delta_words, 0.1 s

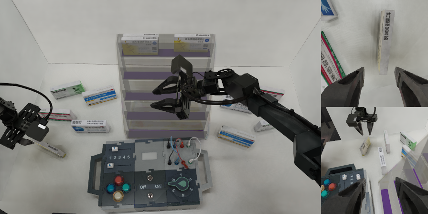R -15 579 357, -90 43 4, 10 11 99, 42. L -436 758 322, 7 100 3, -42 6 -91, 42. Camera 862, 0 87 50, 100 0 0

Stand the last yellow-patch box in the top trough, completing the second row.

R left 6 up 6 away 2 tipaway 1 ccw 3 tipleft 2 open 2 L left 6 down 9 near 6 tipleft 2 open 1
